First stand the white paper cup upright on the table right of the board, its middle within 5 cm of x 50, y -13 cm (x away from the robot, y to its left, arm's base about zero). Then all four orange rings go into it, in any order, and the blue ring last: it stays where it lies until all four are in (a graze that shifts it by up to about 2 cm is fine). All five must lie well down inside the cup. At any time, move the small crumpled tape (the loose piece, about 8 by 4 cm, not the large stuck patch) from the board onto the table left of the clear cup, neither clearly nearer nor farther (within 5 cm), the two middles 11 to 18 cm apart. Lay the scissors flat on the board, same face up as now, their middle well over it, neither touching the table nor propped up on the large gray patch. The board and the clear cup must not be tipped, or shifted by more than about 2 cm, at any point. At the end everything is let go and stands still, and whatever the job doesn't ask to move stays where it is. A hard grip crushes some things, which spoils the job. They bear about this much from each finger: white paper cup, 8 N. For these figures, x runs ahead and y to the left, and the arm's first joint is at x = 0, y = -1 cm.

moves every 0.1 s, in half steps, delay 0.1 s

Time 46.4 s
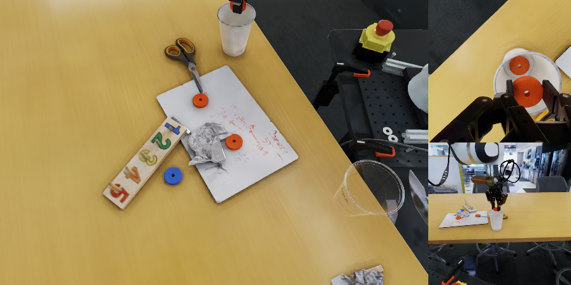C563 R511611392500600500466500406037e606479360

R481570498
R485550496
R491532495
R492518494
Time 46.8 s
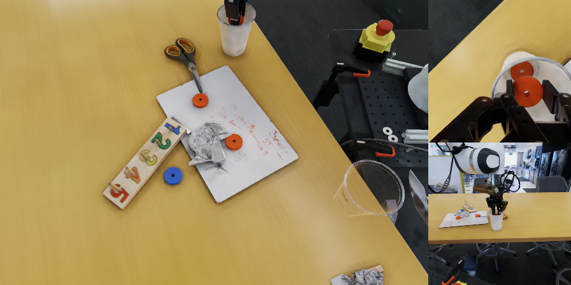C563 R510618392501600500466500406037e600481362

R491508495
R491508495
R491508495
R492508494
R492508494
R492508494
R492508494
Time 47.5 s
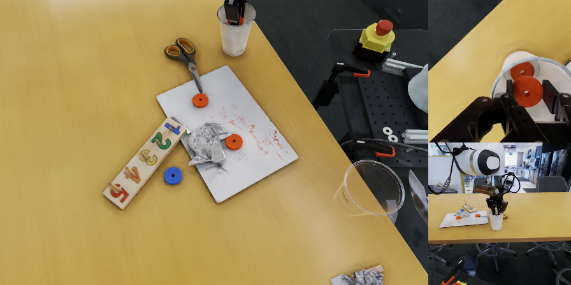C563 R510619392500600500467500406037e599482362

R494506495
R495504496
R497500497
R496498499
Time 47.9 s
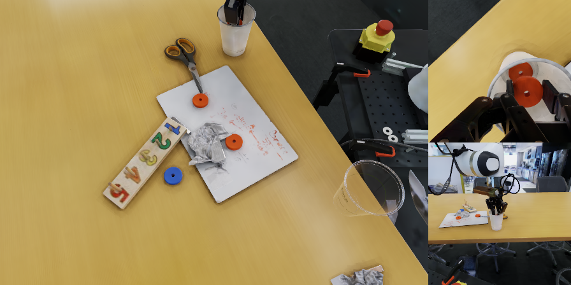C563 R510620391500600500468500405037e599482362

R497496500
R497498500
hold
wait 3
R500498500500500500514
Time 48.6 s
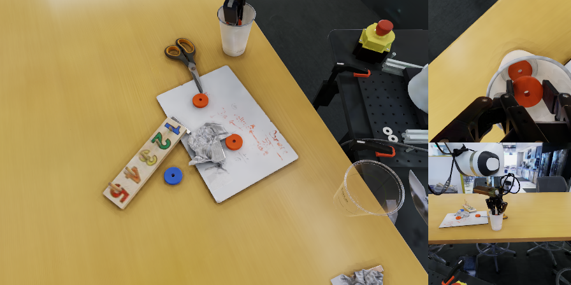C563 R509620391500600500468500405037e599482362

R500498500500500500508
R500462500500500500508
R501426498
R503388477498498499500
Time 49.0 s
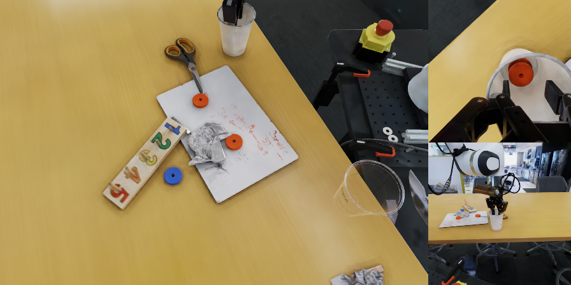C563 R508618391500600500468500405045e601481362

R508360455498496499500
R510402402498494499500
R513456358
R516510329500498497510
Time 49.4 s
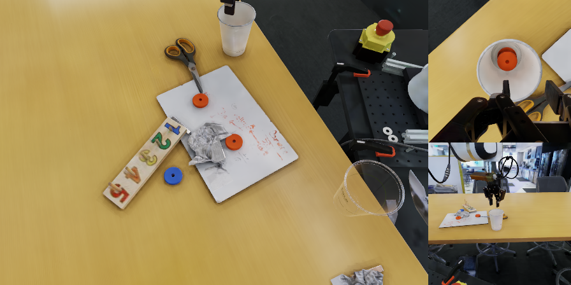C563 R506603384499600500471500404045e606479358

R520542320500498497510
R518552326501500498507
R511552336502500501500
R507552340
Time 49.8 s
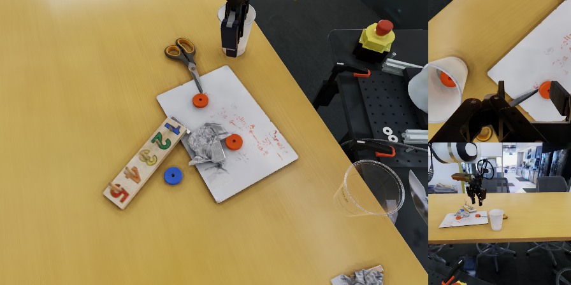C563 R507607356501600499475499403055e607478353

R501554344502500501500
R499560349
R497568355504500501500
R495588395
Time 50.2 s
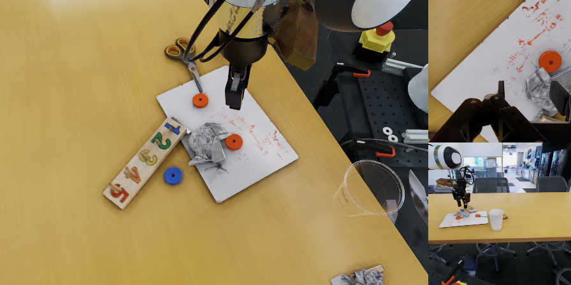C563 R508615330501600499477499403055e602480349

R493608432
R493586474
R491556498
R488522508
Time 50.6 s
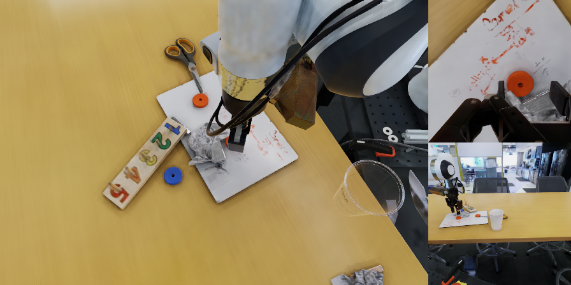C563 R509628317502600499477500403055e592485346

R488502508
R491494508
R496496505
R502498504
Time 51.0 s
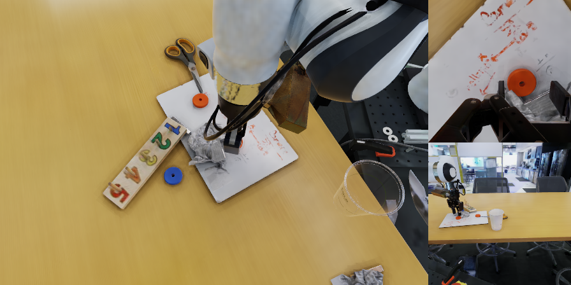C563 R507630318501600500476500403055e590486346

R503500503
R504500501
R504500501
R504500501
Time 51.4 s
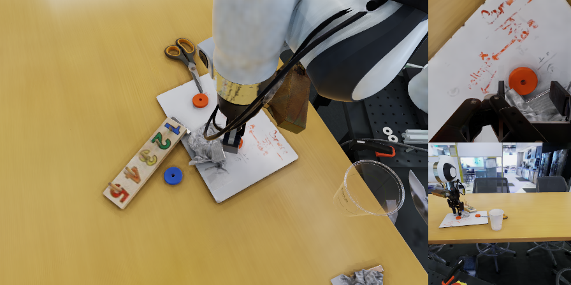C563 R507630318501600500476500403055e590486346

R504500501
R504498501
R504498501
R504498501
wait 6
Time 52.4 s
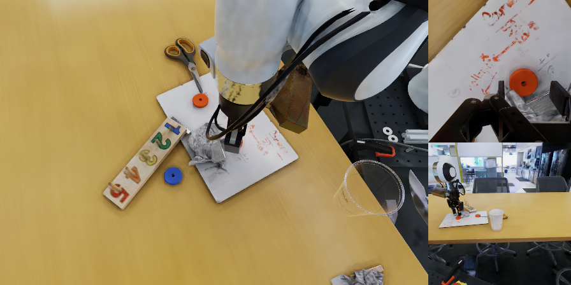C563 R508630318500600500476501403055e590486346

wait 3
R500512500
R500520500
R497522500
R496526499
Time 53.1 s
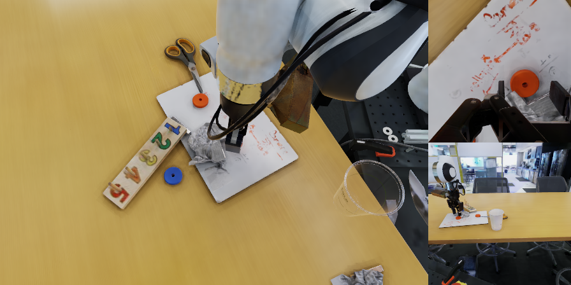C563 R508630319501600501476501403055e590486346

R494530498
R493532496
R494534495
R494534495
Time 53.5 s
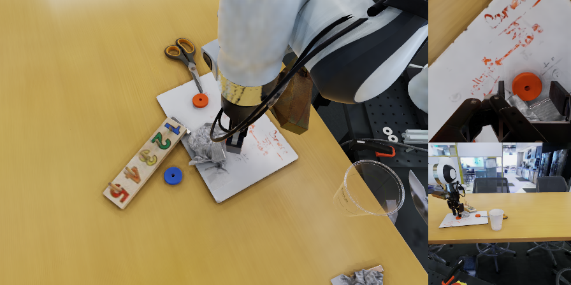C563 R508632319500600501476501403055e589487346

R493532496
R493526496
R491520495
R491516495
